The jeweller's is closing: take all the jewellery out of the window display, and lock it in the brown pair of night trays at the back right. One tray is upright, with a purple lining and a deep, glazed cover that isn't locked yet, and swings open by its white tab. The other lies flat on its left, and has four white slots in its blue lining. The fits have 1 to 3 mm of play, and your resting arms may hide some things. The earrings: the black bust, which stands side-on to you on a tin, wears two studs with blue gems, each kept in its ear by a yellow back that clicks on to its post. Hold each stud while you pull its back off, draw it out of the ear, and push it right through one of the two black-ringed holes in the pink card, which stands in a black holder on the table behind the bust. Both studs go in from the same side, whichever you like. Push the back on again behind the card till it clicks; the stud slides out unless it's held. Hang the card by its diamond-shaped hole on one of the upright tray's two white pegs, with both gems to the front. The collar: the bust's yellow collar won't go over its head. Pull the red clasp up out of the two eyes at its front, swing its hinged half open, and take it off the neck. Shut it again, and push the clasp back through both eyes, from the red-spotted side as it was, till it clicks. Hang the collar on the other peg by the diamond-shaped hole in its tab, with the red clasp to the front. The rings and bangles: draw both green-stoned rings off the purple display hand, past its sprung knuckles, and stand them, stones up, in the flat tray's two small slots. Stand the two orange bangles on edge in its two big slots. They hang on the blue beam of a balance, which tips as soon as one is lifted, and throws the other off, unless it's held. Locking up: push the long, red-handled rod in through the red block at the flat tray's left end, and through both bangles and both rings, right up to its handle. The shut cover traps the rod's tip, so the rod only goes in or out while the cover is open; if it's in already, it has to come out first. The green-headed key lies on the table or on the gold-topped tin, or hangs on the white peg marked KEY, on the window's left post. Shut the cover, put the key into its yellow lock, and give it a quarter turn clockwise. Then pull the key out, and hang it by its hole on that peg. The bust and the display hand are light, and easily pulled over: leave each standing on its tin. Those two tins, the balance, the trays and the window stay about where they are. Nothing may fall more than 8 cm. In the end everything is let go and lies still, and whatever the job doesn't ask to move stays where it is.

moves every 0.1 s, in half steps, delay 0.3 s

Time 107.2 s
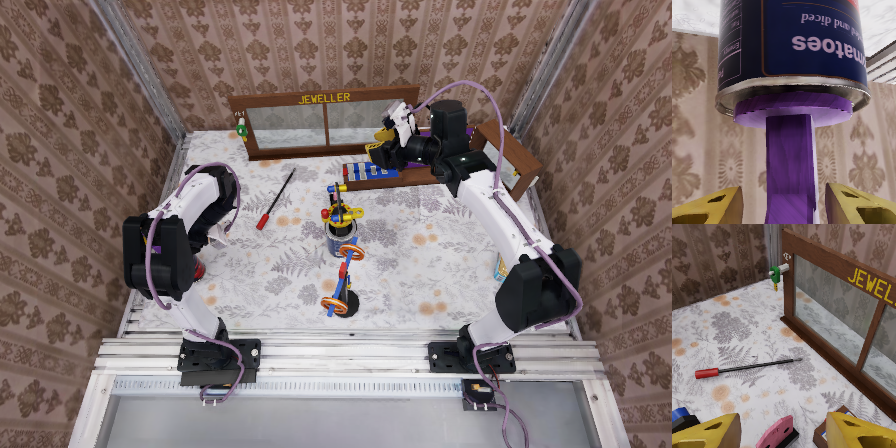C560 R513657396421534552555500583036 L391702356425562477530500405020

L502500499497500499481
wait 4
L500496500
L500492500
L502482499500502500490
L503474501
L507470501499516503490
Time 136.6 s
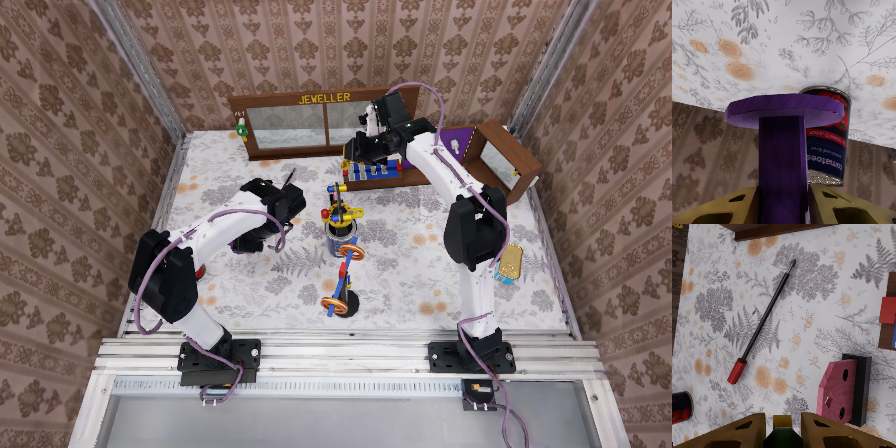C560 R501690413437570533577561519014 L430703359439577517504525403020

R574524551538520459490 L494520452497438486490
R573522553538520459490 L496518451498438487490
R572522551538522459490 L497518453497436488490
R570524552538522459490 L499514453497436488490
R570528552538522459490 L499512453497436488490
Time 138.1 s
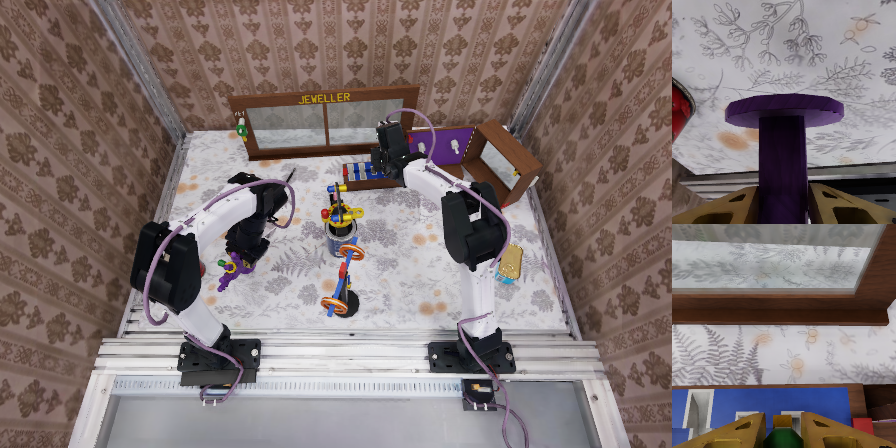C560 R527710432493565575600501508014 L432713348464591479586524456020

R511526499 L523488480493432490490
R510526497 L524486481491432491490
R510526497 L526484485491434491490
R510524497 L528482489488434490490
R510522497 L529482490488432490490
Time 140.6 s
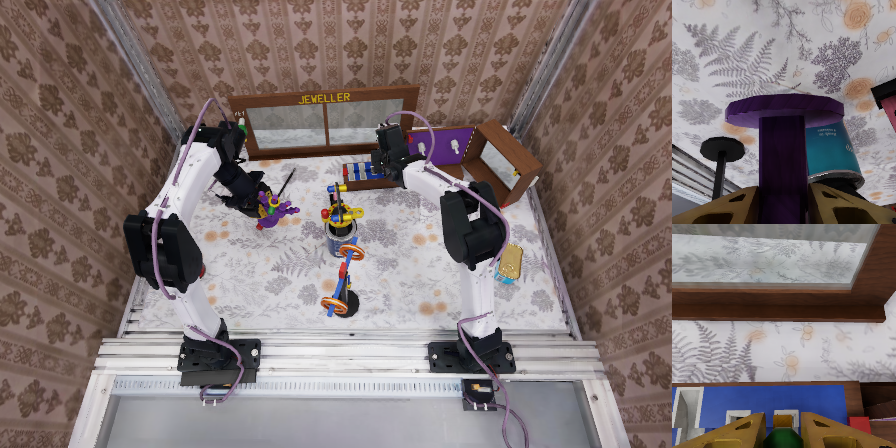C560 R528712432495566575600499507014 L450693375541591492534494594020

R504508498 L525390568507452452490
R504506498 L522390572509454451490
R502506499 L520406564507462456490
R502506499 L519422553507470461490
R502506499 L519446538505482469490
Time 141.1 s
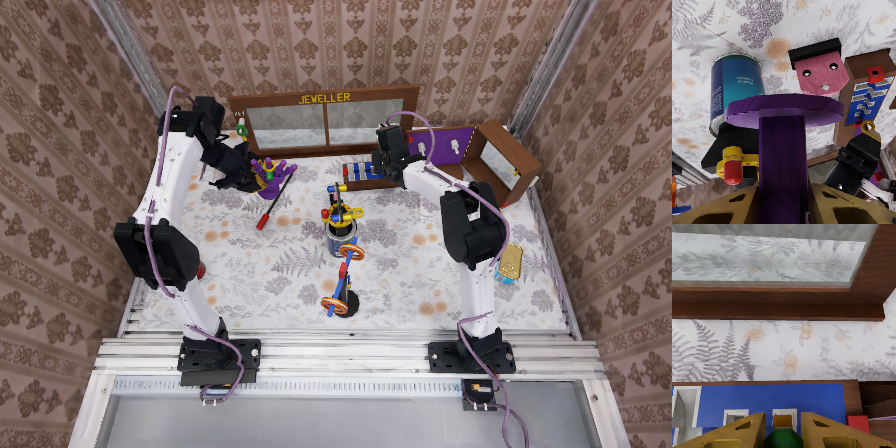C560 R528712432495566575600499507014 L452676386556582511502485599020

R502506499 L515460526504490476490
R503506501 L512464521506494479490
R502506499 L511466519506498481490
R502504499 L511468517506498481490
L511468517509500482490
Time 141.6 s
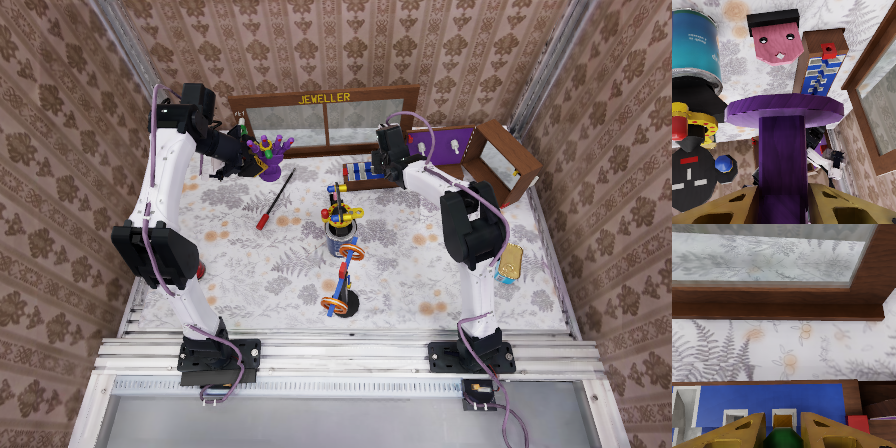C560 R529712432495566575600499507014 L453669392561576521486484598020

L510470515507500483490
L510470515507500483490
L510470515507500483490
L510470515507500483490
L510470515507500483490
L511474513507500483490
L511480508505500487490
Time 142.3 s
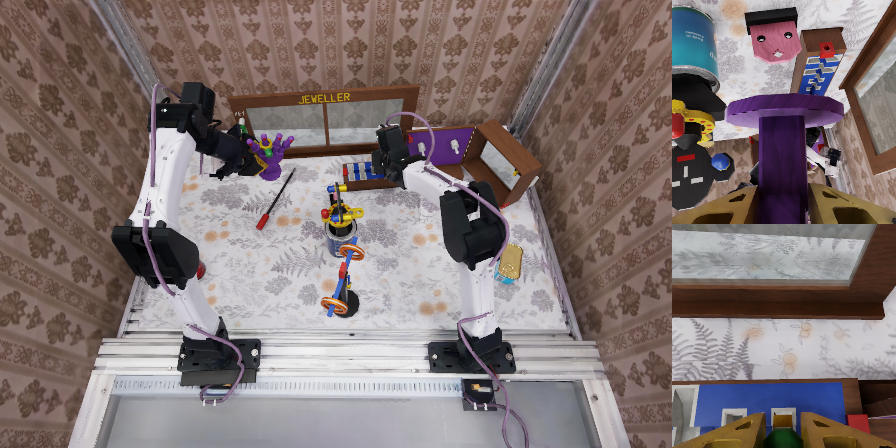C560 R529713432496566575600499507014 L453668392562576522485484598020

L509488505503500492490
L507492501502500495490
L505494502
L504494500
L504494500
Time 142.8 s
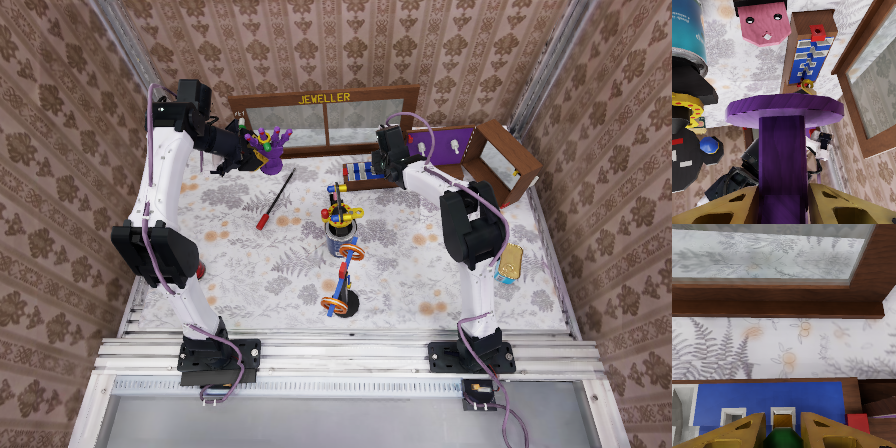C560 R529713432496566575600499507014 L454665394566572524483483597020

L504494500
L504494498
L506494499
L504494500
L504494498
L504494498
L504494500
R501506502 L504494500
R500512504496500500490 L504494498
R500512504 L504494498
R498508505 L504494498
R495496504 L504494498
R495486504 L504494500
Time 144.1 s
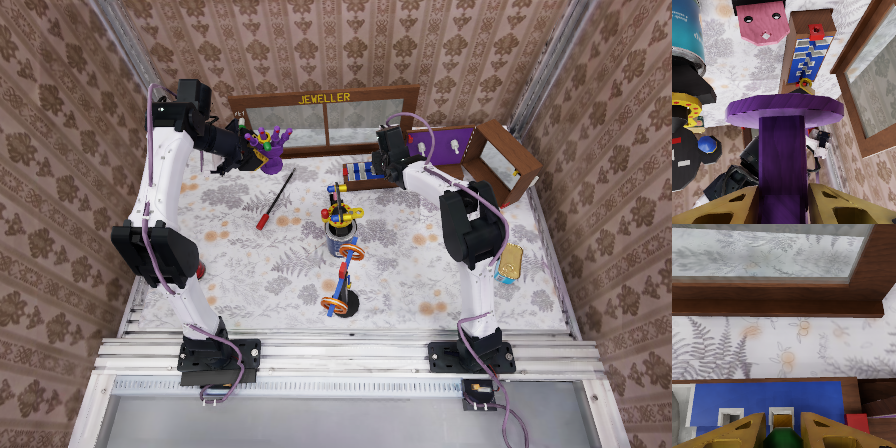C560 R529715432496567574600498506014 L454665394566571524483483597020

R495486504 L504496498
R495486504 L504496498
R495486504
R495484504
R495484504
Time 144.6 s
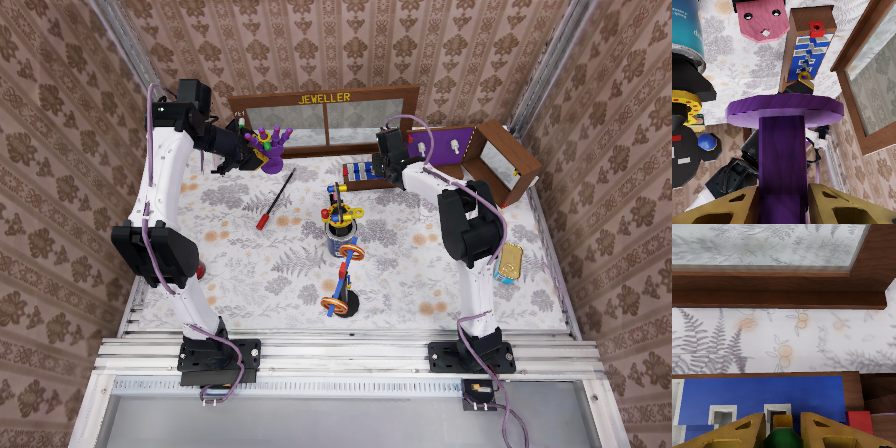C560 R529716432497568573600498506014 L454665394566571524483483597020

R495486504
R495486504
R495486503
R495486503
R496486502
R495486504
R495488503
R495486503
R495486503 L501496497
R495488503 L501496497
R495488503 L499496498
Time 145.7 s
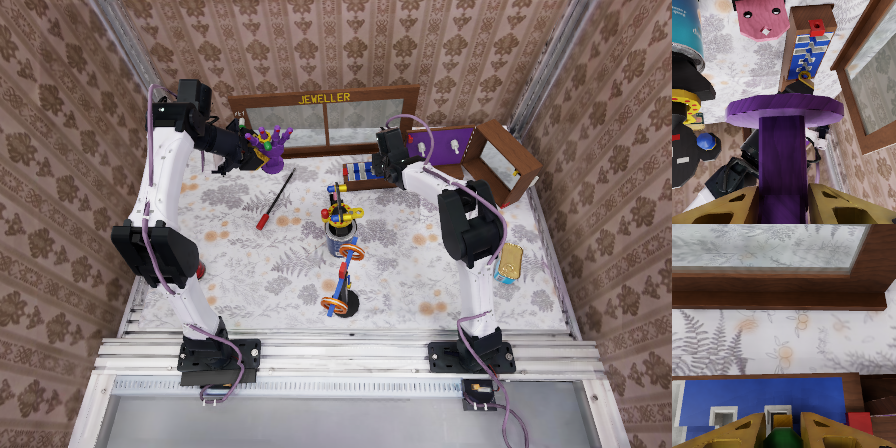C560 R529716432497568573600498506014 L454665394567570524483483597020

R495488503 L499496498
R496488502 L499496498
R495486503 L499496498
R496488502 L501496497
R496490502 L499496498
R496492500 L499496498
R496492502 L499496498
R496492502 L501496497
R496492502 L499496498
R497492499
R497494499
R497494499 L501496497
R497494499 L501496497
R497494499 L499496498
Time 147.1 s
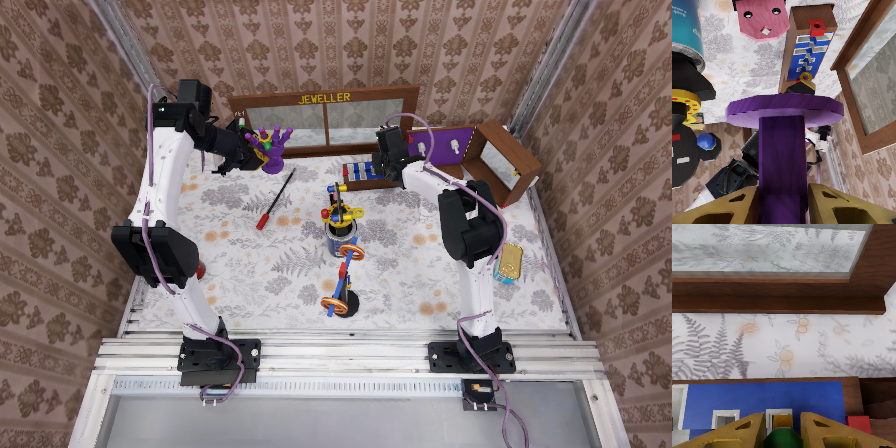C560 R529715433496568574600498506014 L454665394567570524483483597020

R498494501
R496494502 L499496498
R496494502
R498494501
R497496499
R497496499 L501496497
R497496499
R497496499
R497496499
R497496499
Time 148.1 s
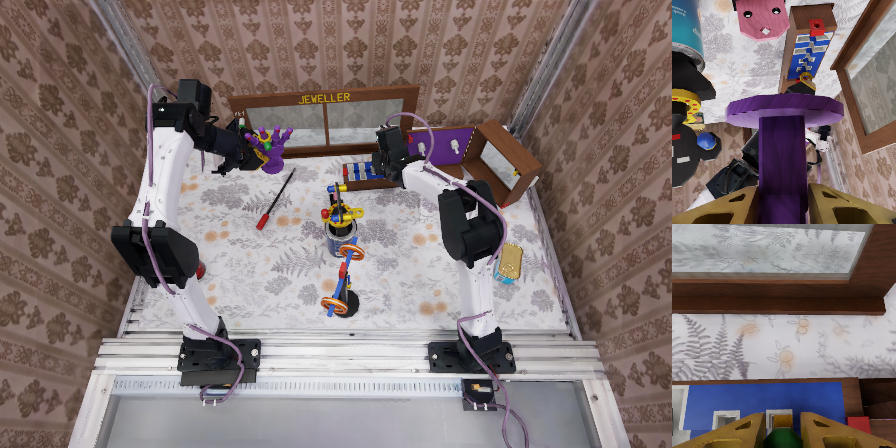C560 R529715433496568574600498506014 L454665394567570524483483597020

R497496499
R497496499
R497496499
R497496499
R496496500
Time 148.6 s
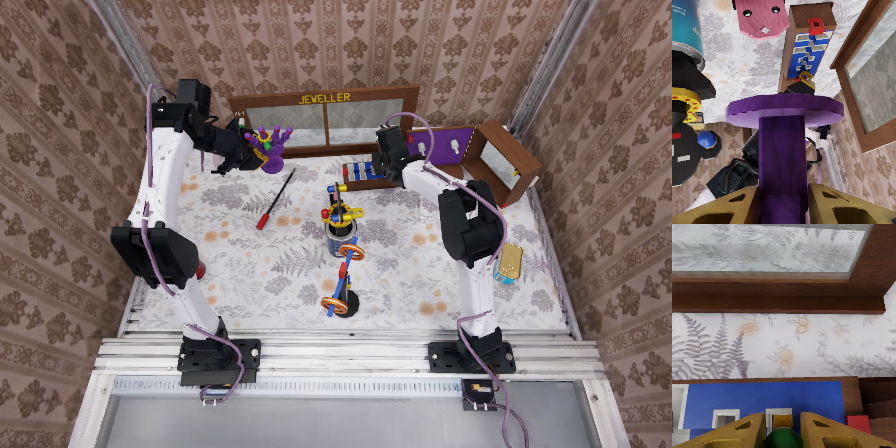C560 R529715433497568573600498506014 L454664394567570525483483597020

R496496500
R496496502
R498496501
R497496499
R497498499
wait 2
R497502499
R497504499
R497510499
R497516499
R497518499
R497524499
R497530499
R497532499
R497536499
R499538498
R498536496
R498534496
R500534496
R499534494
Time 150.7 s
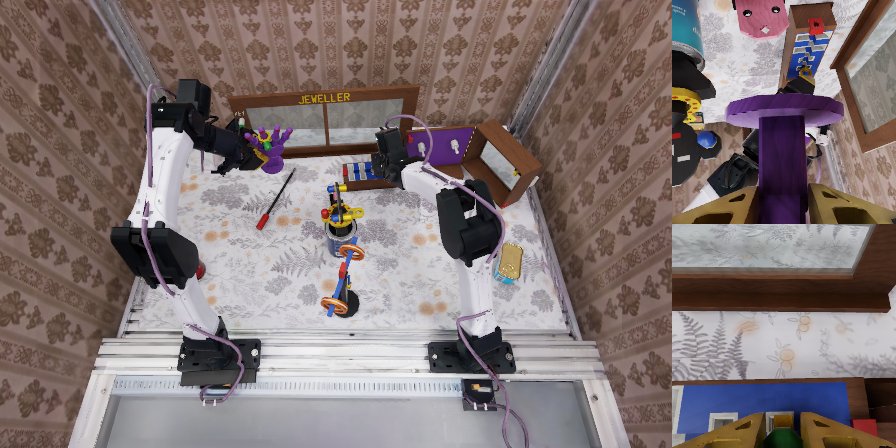C560 R529717433496567574600498506014 L454664394567570525483483597020

R501534493
R501532493
R500532491
R500532491
R502532490
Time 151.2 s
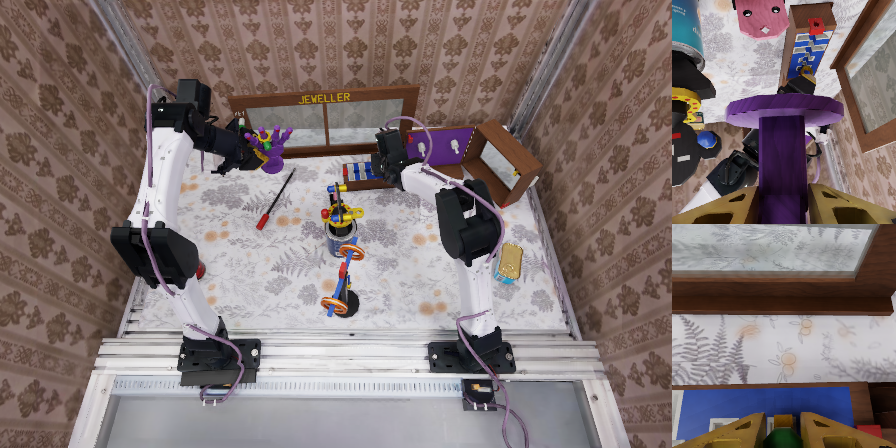C560 R529717434496566575600499506014 L454664394567570525483483597020

R500532491
R500532491
R500532491
R502532490
R500534491
R500530491
R501522493
R500500500500500500490
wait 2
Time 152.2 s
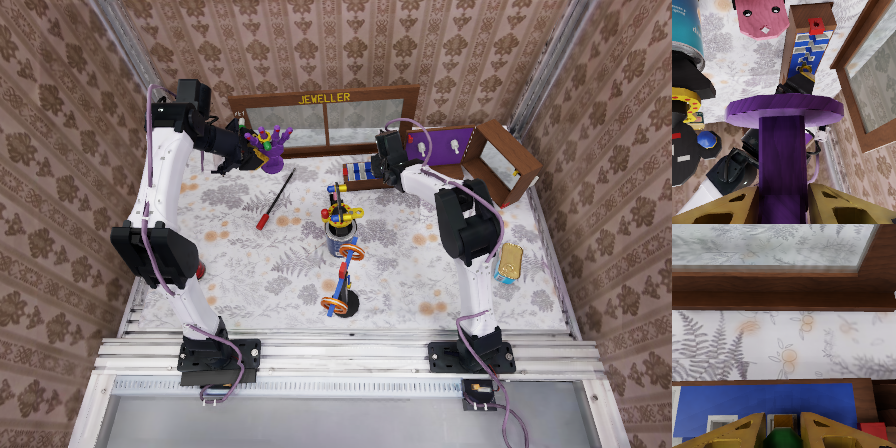C560 R529719434496567574600499507014 L454664394567570525483483597020

hold
R496500495499498498490
R491500491
R491500491
R496500491
R496500493
R496500493
R496500493
R496500493
R496500493
R496500493
R496500493
R496500493
R499500494
R501498497
R501496497
R501496497
R501496497
R501496497
R501496497
R501496497
R501496497
R501496497
R501496497
R498490501
R498490501
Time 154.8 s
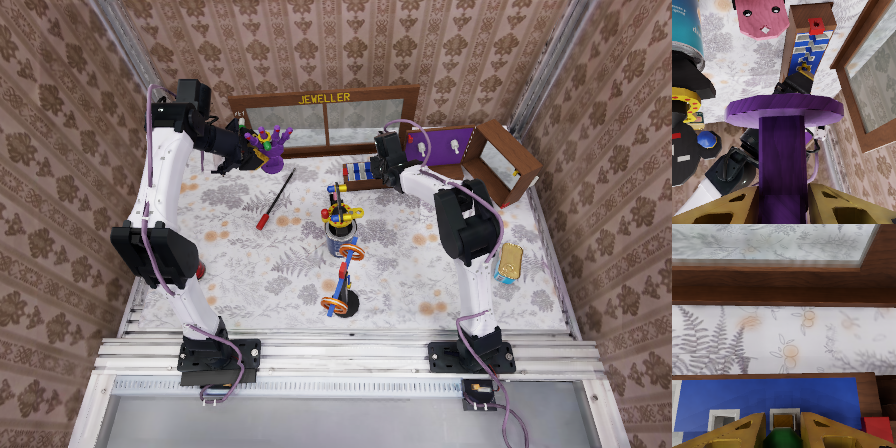C560 R528720433496567574600498507014 L454664394567570525483483597020

R499490503
R501490502
R498494501
R498498501
R498504501
R498508501
R499508503
R499510503
R499512503
R498512501
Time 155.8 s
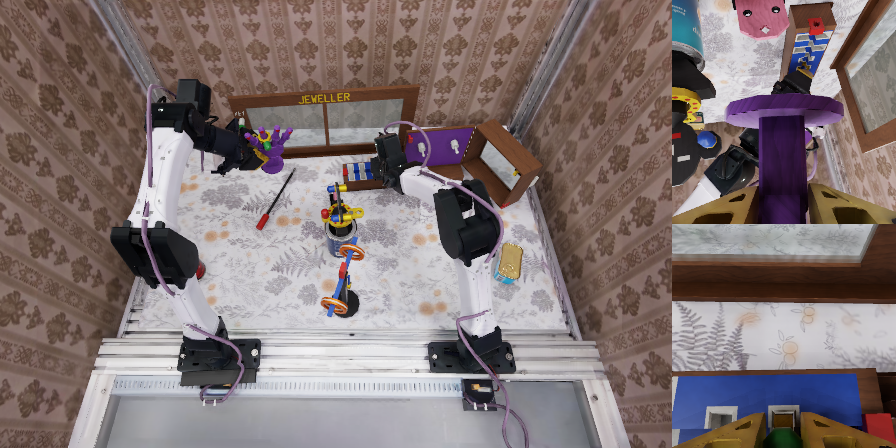C560 R528720433496567574600498507014 L454664394567570525483483597020

R498510501
R499510503
R499510503
R498510501
R498510501
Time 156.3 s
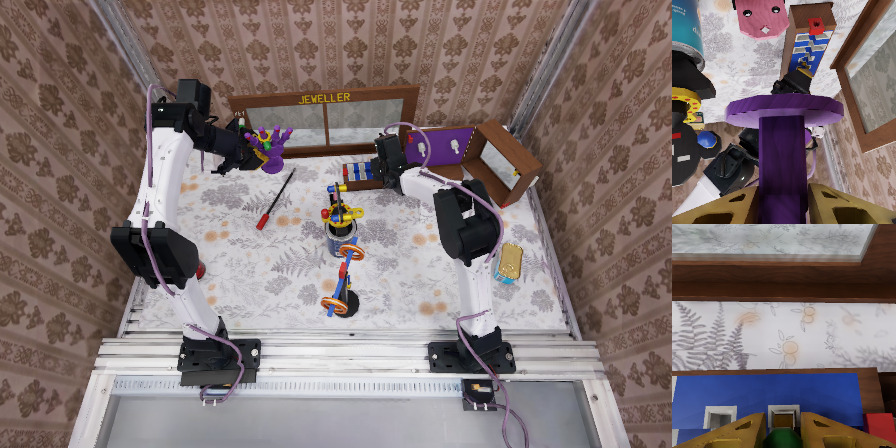C560 R528721433496567574600498507014 L454664394567570525483483597020

R499510503
R498510501
R498510501
R499510503
R499510503
R498510501
R498510501
R499510503
R499510503
R499508503
R498510501
R499510503
R499510503
R498510501
R499510503
R499508503
R499508503
R499510503
R498510501
R499508503497500499514
R498508501497500499508
R499508503497500499506
R498506505
R498504505
R497504508
R497504508
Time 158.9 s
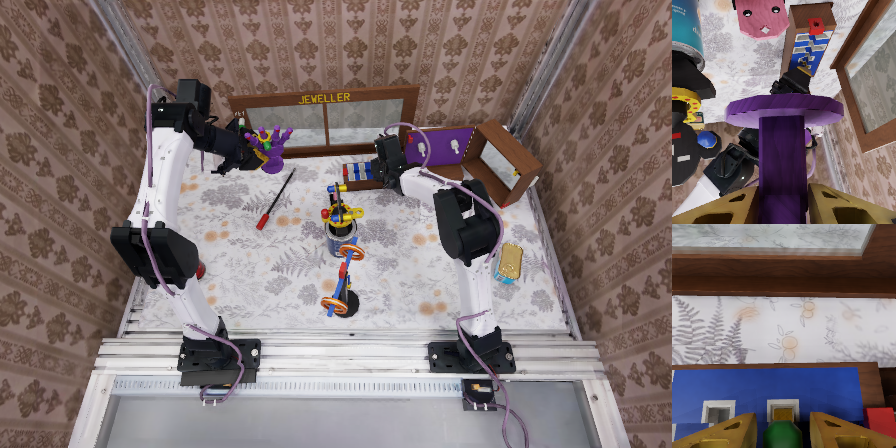C560 R529721432496568573600498507022 L454664394567570525483483597020

R497502508
R497504508
R497502508
R497502508
R497502508
R497502508
R497502508
R497502508
R497502508
R497502508
R497502508
R498500505
R498500505
R498498505
R498498505
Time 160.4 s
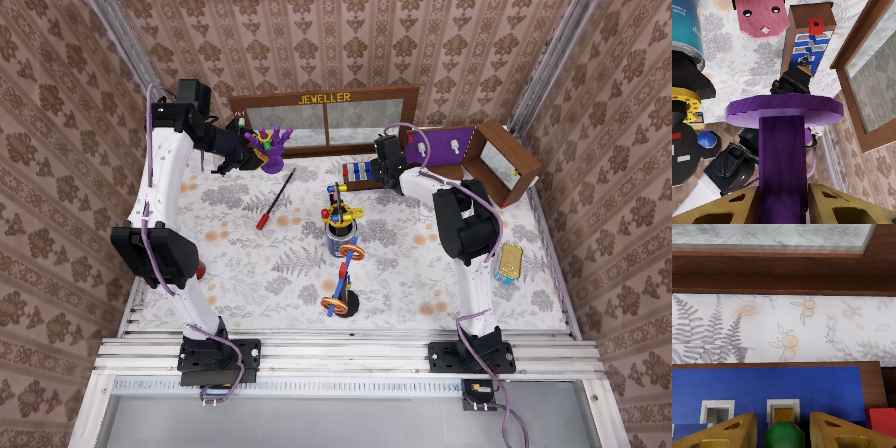C560 R529722432496568573600498507022 L454664394567570525483483597020

R498498505
R498498505
R498498505
R498500505
hold
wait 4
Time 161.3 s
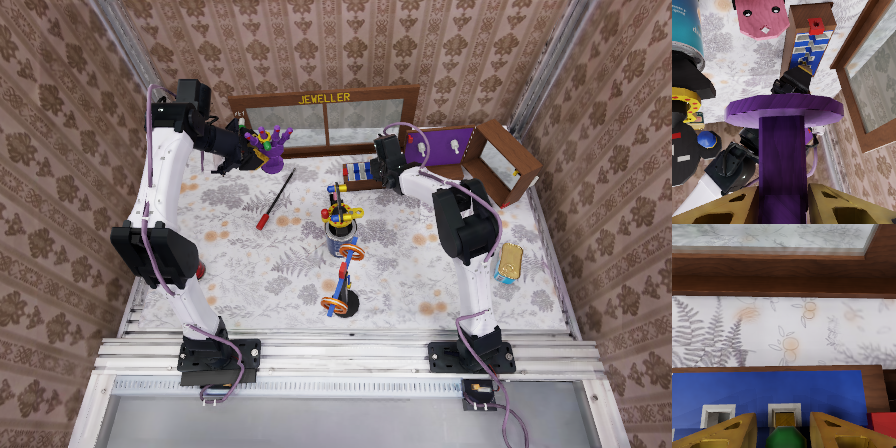C560 R528722433496568573600498507022 L454664394567570525483483597020

R499488498500500500515
R500478496500500500515
R500454491500500500508
R501434484
R491408473508492494500
R482384464517484489500
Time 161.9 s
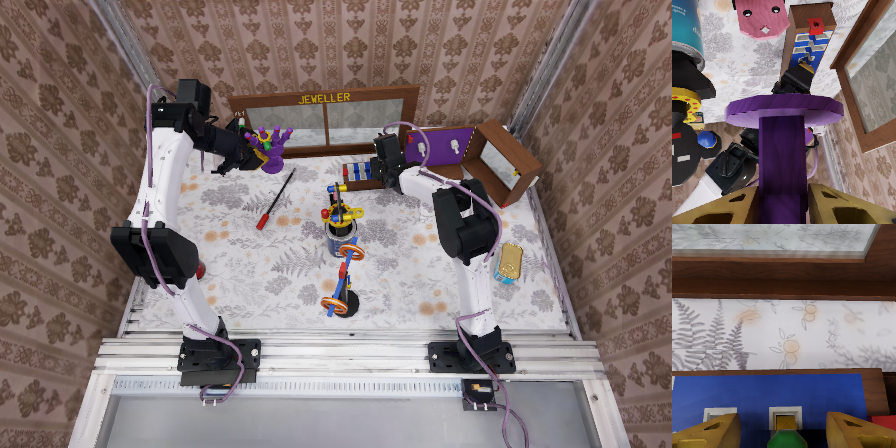C560 R528722433496568573600498507036 L454664394567570525483483597020

R473364458525474483500
R470370448529470477500
R472386447529468472500
R473396449531468472500
R472392452533466473500
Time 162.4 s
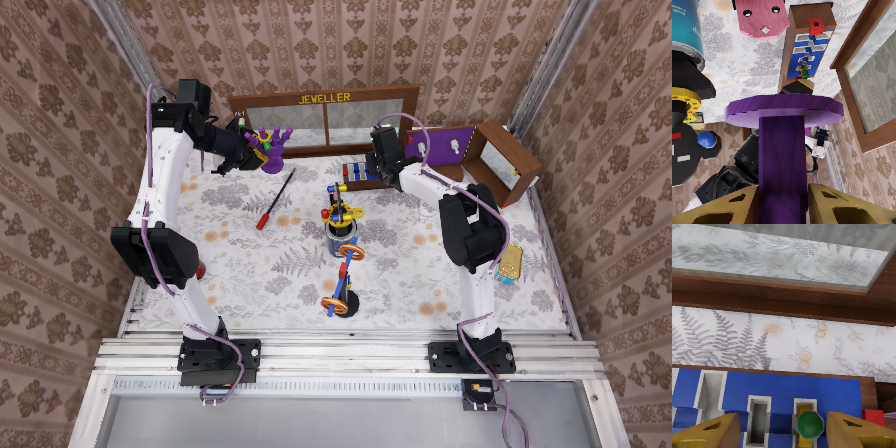C560 R524708429493564576598492516036 L454664394567570525483483597020

R473384453536466473500
R471376454539466474500
R471376454539466474500
R469380451537466475500
R469384451536464473500
